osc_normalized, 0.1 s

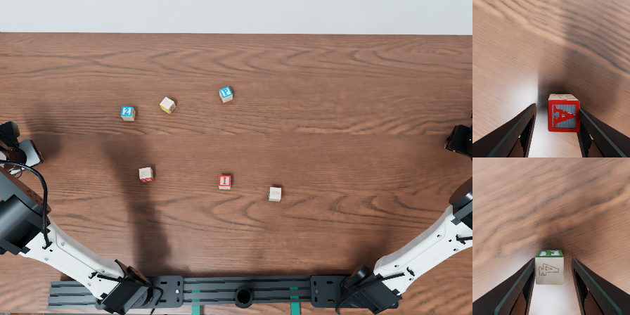R 383 -589 25, 38 -15 -91, -39 -92 -1, 48. L 341 593 23, 35 18 -92, 46 -89 0, 48. Camera 27 24 892, 34 0 -94, 0 -100 0

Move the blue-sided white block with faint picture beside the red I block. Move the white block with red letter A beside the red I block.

[0.002, 0.000, -0.002, 0.000, -0.001, -0.005, 0.16, 0.000, 0.000, 0.000, 0.000, 0.000, 0.000, 0.16]
